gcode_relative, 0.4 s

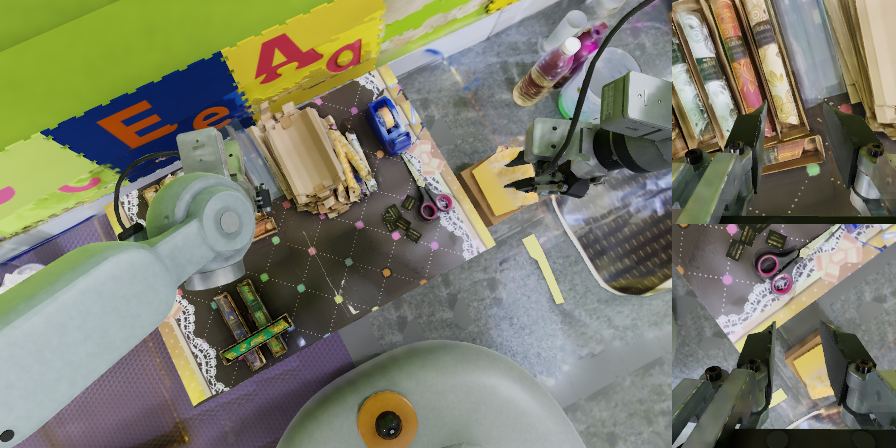R 362 -306 172, 21 27 -94, 83 -56 2, 28. L 527 43 74, 29 -8 -95, -27 -96 -1, 35. Camera 321 -17 753, 15 -7 -99, -45 -90 0

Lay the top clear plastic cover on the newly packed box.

T1 G91 G1 X0.0 Y0.0 Z0.0 A0.0 B0.0 C0.0 S27.8
T2 G91 G1 X49.3 Y-24.6 Z-21.6 A-0.5 B0.1 C17.7 S36.2
